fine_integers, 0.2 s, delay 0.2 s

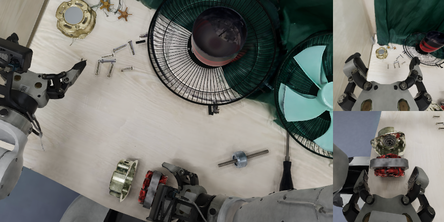R 197 16 38, -1 85 -52, 100 1 0, 115. L 388 280 205, 95 -1 -31, -1 -100 0, 120. Camera 236 4 926, 15 5 -99, 32 -95 0
19711,1587,3847,-15937,-16029,-8894,11541,38826,28020,20504,25375,-149,18370,12020

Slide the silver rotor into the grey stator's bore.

21384,-2522,6655,-17660,-15608,-7334,7452,38827,28020,20504,25374,-175,18364,12020
